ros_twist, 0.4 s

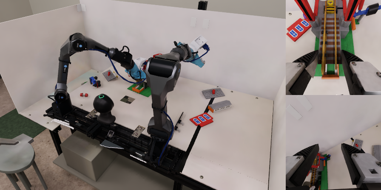R 448 -262 407, 92 1 -40, -19 -87 -45, 70. L 400 29 194, 59 -6 -80, -10 -99 0, 61. Camera -543 -509 840, 71 40 -57, 49 -87 0

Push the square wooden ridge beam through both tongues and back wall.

right_twist: {linear: {x: 0.000, y: 0.000, z: 0.000}, angular: {x: 0.00, y: 0.00, z: 0.00}}
right_gripper: {position: 0.070}
left_twist: {linear: {x: -0.066, y: 0.000, z: 0.000}, angular: {x: -0.02, y: 0.00, z: 0.06}}
left_gripper: {position: 0.020}
